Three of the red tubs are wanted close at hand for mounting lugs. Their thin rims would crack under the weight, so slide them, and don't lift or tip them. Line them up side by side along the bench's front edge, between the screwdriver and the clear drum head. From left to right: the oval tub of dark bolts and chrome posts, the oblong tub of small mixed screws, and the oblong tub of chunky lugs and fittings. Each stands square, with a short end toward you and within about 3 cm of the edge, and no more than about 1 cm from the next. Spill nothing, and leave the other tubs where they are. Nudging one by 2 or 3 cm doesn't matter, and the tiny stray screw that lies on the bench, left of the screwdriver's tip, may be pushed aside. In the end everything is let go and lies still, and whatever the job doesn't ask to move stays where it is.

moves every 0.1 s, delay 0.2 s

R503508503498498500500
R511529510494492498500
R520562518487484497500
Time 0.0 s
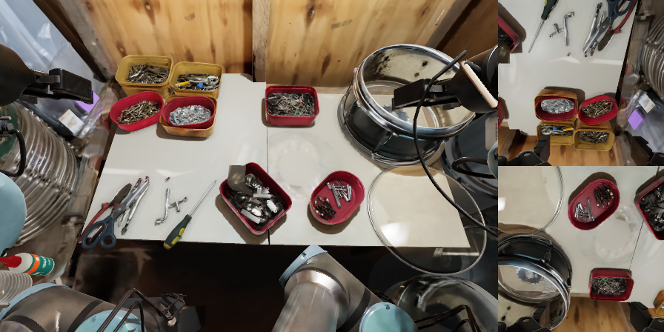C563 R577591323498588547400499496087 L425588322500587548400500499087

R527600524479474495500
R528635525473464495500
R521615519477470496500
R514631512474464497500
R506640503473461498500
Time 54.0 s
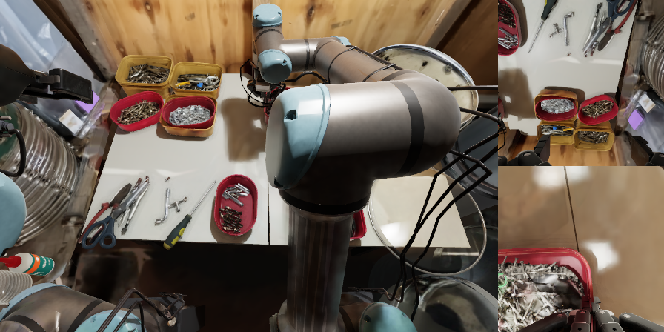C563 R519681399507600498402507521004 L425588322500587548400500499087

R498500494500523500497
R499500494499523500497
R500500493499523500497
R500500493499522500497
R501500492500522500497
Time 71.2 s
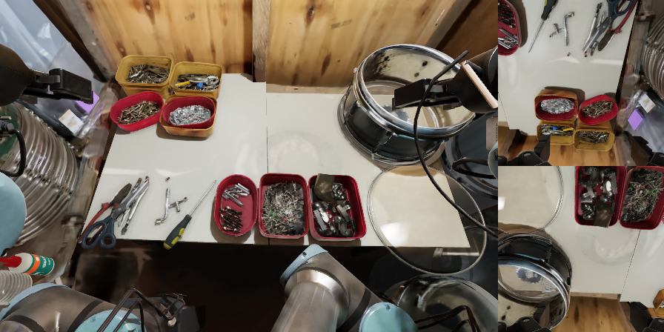C563 R577591323498588547400499496087 L425588322500587548400500499087

done
